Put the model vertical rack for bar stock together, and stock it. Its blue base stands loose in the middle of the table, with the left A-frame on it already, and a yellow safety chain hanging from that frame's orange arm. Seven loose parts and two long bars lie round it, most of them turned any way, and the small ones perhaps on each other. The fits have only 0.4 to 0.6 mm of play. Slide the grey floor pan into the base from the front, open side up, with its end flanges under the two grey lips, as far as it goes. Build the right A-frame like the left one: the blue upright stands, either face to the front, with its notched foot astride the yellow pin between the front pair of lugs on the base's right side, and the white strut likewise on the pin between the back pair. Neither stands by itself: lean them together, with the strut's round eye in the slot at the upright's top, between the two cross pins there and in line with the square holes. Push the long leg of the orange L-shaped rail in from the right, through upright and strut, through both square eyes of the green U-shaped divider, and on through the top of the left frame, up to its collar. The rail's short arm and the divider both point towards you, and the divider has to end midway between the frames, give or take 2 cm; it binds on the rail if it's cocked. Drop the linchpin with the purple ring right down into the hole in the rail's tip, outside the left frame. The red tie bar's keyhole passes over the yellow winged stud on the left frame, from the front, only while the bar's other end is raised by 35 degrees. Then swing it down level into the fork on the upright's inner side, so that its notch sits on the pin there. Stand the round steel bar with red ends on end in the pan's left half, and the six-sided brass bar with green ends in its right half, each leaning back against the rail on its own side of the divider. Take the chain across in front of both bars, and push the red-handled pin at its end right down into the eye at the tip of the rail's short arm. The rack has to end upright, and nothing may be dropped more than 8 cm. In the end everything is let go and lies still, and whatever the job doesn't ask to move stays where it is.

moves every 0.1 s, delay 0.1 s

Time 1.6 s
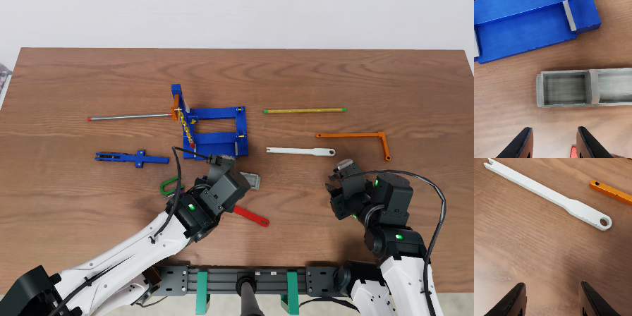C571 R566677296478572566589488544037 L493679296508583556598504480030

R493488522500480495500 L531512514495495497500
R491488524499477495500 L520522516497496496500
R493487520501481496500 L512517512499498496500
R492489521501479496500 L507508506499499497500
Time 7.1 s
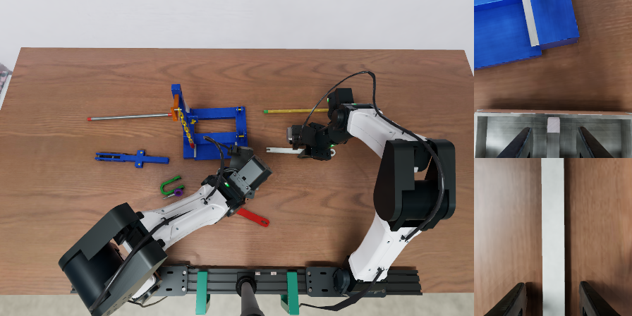C571 R552699326457590501503500600037 L505694305507586550599501485030

hold
hold
hold
R500499501501499500463 L501500499500500500470
R500499501501499500463 L501500499500500500470
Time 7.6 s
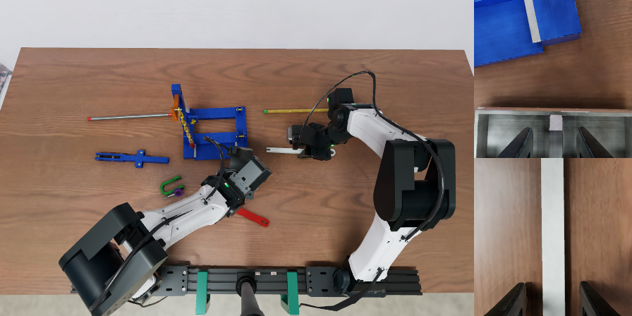C571 R552699326457590501503500600025 L505694305507586550599501485019

R500500500501499500487 L500500500500500500492
R500499500500499500488 L500500500500500500493
R500499500500499500488 L500500500500500500493
L500500500500500500493
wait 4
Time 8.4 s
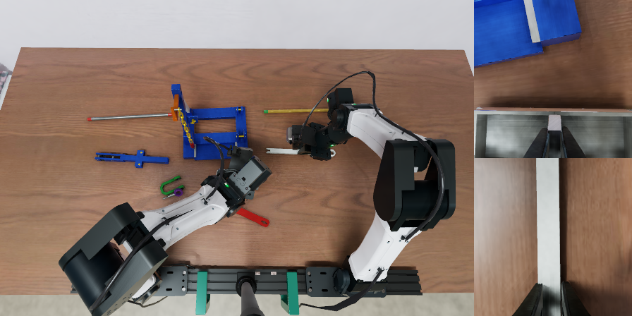C571 R552699326457590501503500600014 L505694305507586550599501485008

hold
hold
hold
hold
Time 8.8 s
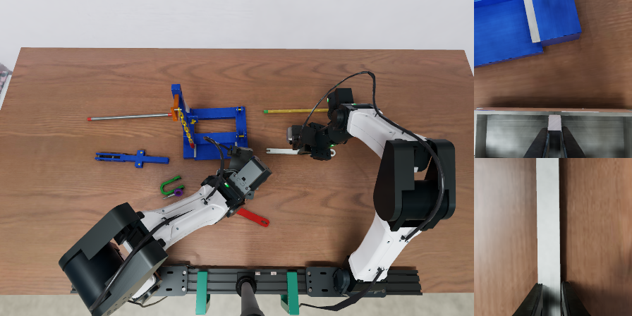C571 R552699326457590501502500600014 L505694305507586550599501485008

R500499502
hold
hold
R500499502
R500499502
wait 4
L498478504502498497493
L497456509504496495493
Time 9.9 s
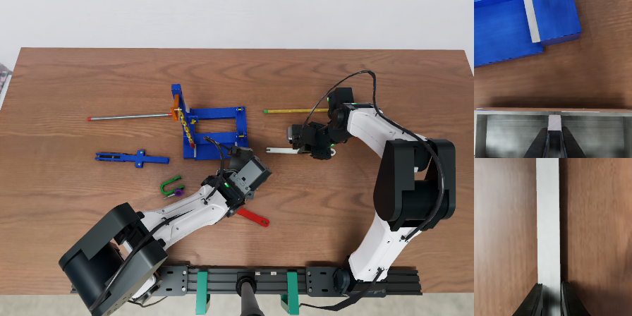C571 R552699326457590502502499600014 L505694305507586550599501485008

L484459511504491495493
L478466517506487493493
L472477516505485494493
L477485511504487496493
